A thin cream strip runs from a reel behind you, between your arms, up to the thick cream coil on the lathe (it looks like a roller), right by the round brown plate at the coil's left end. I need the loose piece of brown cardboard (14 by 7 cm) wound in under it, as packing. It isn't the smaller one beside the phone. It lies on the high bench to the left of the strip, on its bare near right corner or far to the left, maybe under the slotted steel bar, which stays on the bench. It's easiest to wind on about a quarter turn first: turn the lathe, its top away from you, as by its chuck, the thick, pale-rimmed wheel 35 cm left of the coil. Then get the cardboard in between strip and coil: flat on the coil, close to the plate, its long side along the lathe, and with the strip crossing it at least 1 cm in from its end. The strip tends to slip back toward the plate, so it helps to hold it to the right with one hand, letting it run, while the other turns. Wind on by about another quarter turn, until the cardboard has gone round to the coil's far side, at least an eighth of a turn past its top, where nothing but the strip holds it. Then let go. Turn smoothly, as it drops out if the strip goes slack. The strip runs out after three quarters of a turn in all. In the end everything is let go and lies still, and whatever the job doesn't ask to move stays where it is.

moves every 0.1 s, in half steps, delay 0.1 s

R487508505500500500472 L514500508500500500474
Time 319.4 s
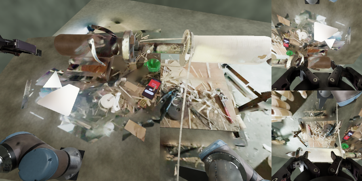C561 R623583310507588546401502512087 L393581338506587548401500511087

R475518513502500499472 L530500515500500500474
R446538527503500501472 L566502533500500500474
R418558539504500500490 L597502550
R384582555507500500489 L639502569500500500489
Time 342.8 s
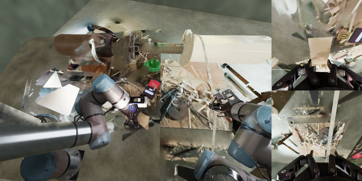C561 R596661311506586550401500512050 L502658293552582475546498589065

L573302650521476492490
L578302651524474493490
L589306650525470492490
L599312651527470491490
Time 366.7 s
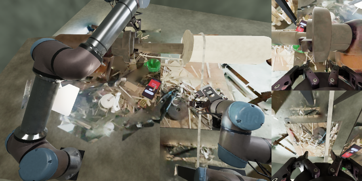C561 R576658313505587550401499512087 L481638427498599486401500512074

hold
hold
hold
hold
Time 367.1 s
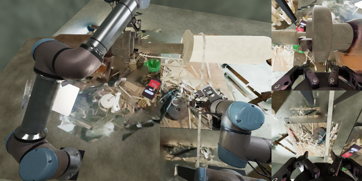C561 R576658313505587549401499512087 L481639427498599485401500512074

hold
R500486496 L500484504506500499500
R499470491 L500470507511500498500
R499434482 L501434513520500498500
R498400473 L502406515528500497500
R497376467 L505370497537500496500
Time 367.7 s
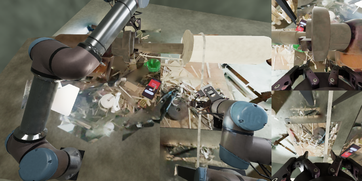C561 R576655312505587549401499512087 L481636428499599489401500511074

R495358461 L505344476542500496500
R495372464 L503340461541500494500
R495390468 L501344451537500496500
R496424477 L500372453530500496500
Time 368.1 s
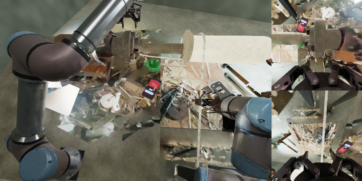C561 R576640308505587549401500512087 L481619427500600504401500512074

R498454485 L500396461524500497500
R499474491 L500430472515500498500
R500486496 L501456483511500498500
R500492500 L501476490
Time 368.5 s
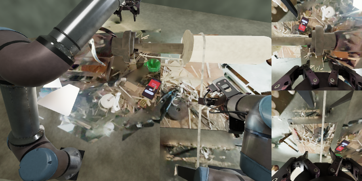C561 R576633306505587549401500512087 L481606422502599515401500512074

R500496500 L503486493
L502492496
L503494498
L502496499
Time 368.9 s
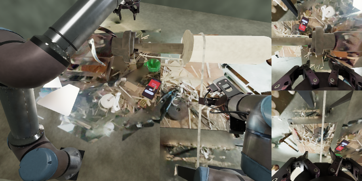C561 R576633306505587549401499512087 L481604421502599517401500512074

hold
hold
hold
hold
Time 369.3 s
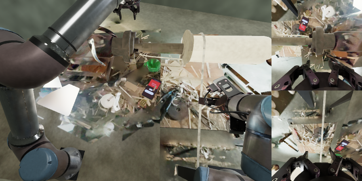C561 R576632306505587549401499512087 L481604421502599517401500512074

hold
hold
hold
hold
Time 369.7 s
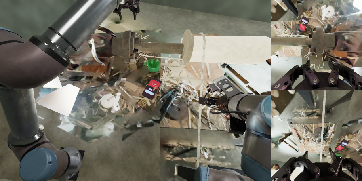C561 R576632306505587550401499512087 L481604421502599517401500512074

hold
hold
hold
hold
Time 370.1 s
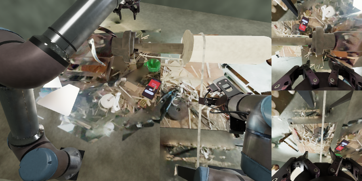C561 R576632306505587550401499512087 L481604421502599517401500512074

hold
hold
hold
hold
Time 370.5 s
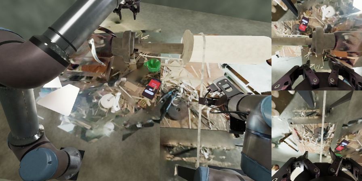C561 R576633306505587549401499512087 L481604421502599517401500512074

done
